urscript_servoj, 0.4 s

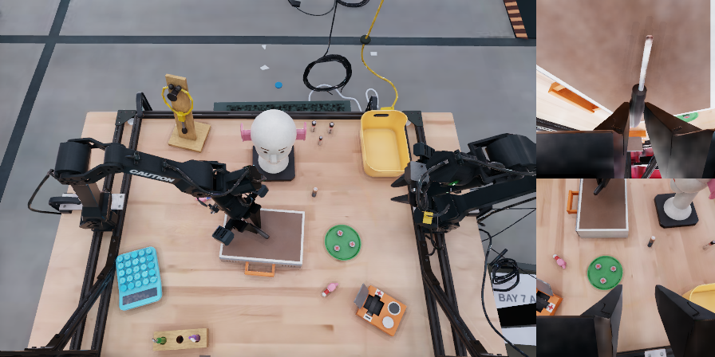R joints 9 40 60 -76 11 12, 6 -297 249, 10 57 -82, 99 -12 4, 30. L joints 4 105 64 -21 21 -148, -34 31 85, -32 -48 -82, 83 -56 0, 13. Camera -308 -17 1031, 40 2 -91, 1 -100 -1
servoj([0.1600, 0.7029, 1.0402, -1.3244, 0.1934, 0.2122]) # right
rq_move(160) # right
servoj([0.0756, 1.8308, 1.1241, -0.3605, 0.3601, -2.5749]) # left
rq_move(214) # left

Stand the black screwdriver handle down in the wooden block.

servoj([0.2340, 0.6771, 0.7402, -1.0239, 0.3942, 0.3726]) # right
servoj([0.0103, 1.6437, 0.9320, -0.3133, 0.3834, -2.4642]) # left
rq_move(255) # left
